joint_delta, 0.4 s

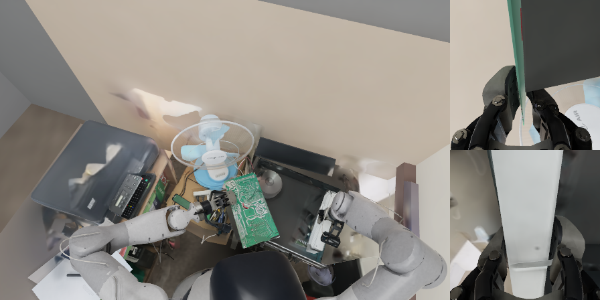R joints 50 -59 -95 -102 -105 -18 -32, 379 -384 132, 1 0 -100, 35 94 0, 42. L joints 26 -34 11 -112 134 16 -7, 420 28 242, 48 -86 -15, 17 26 -95, 6. Camera 66 57 1293, 48 2 -88, 7 -100 2

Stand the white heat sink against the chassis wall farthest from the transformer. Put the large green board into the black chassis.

R485518487508490516508458 L500500500500500500500494
